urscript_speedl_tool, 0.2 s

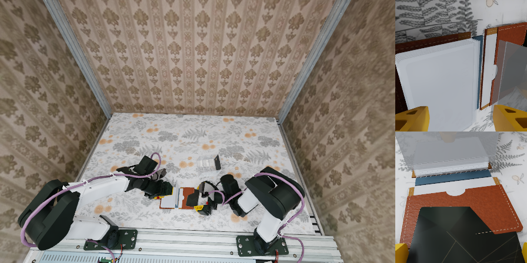R 12 824 294, -89 43 14, 16 2 99, 84. L -134 798 300, 58 81 -2, 81 -58 -2, 48. Camera 837, 1 76 65, 100 -1 0

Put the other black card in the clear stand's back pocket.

speedl(in_tool([0.025, -0.007, -0.014, 0.00, 0.00, 0.00]), a=5) # right
rq_move(29) # right
speedl(in_tool([0.004, 0.003, -0.004, 0.00, 0.00, 0.00]), a=5) # left
rq_move(123) # left
